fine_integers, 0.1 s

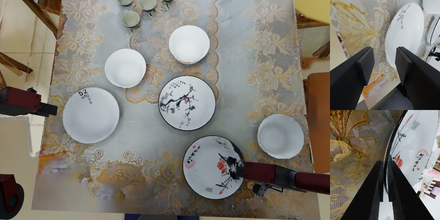R 270 -263 39, 9 59 -80, 15 79 60, 5. L 432 320 69, 0 -58 -82, 0 -82 58, 32. Camera 264 -62 787, 24 4 -97, 3 -100 -3
27006,-26268,3881,2663,29331,9707,516,43220,31987,6863,25280,-40,-14,3246

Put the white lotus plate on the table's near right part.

26908,-26261,3124,2636,29351,9711,0,43198,31976,6856,25288,-45,-17,3225
